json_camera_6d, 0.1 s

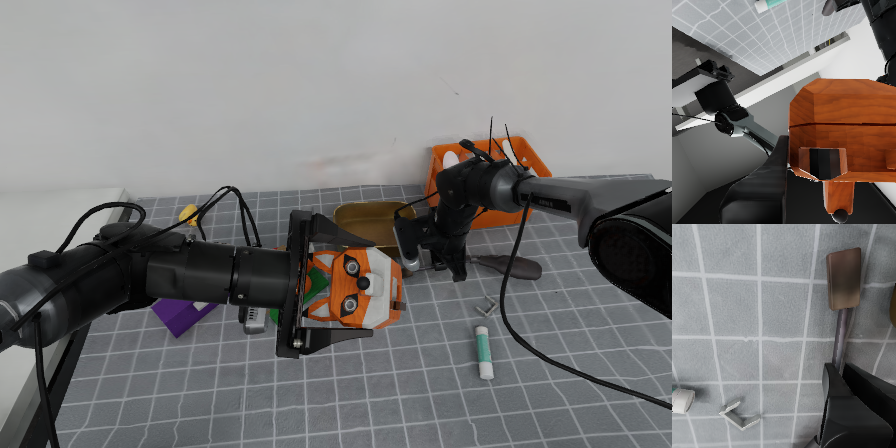R 191 73 702, 6 61 79, -14 -78 61, 6. L 25 66 397, 96 12 24, 7 -97 24, 82. Camera 616, -3 -66 -75
{"right": {"position": [0.191, 0.073, 0.702], "rotation": [-0.988, 0.150, -0.036, -0.141, -0.781, 0.608], "gripper": 0.006}, "left": {"position": [0.025, 0.066, 0.397], "rotation": [-0.266, 0.212, 0.940, 0.065, -0.969, 0.237], "gripper": 0.082}}

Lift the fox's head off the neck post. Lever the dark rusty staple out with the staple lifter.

{"right": {"position": [0.194, 0.076, 0.710], "rotation": [-0.992, 0.125, -0.028, -0.114, -0.763, 0.636], "gripper": 0.000}, "left": {"position": [0.025, 0.066, 0.397], "rotation": [-0.265, 0.211, 0.941, 0.067, -0.969, 0.237], "gripper": 0.041}}
